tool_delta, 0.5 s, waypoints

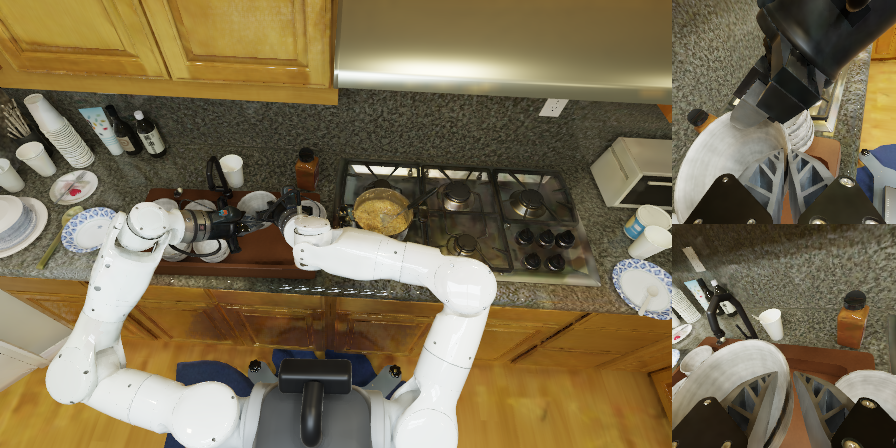R -152 812 624, -39 51 76, 92 24 31, 13. L -183 820 558, 68 58 45, 33 31 -89, 3. Camera 1113, 2 83 56, 100 -2 0

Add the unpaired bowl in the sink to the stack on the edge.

R499500501500500500487 L500499498500500500523
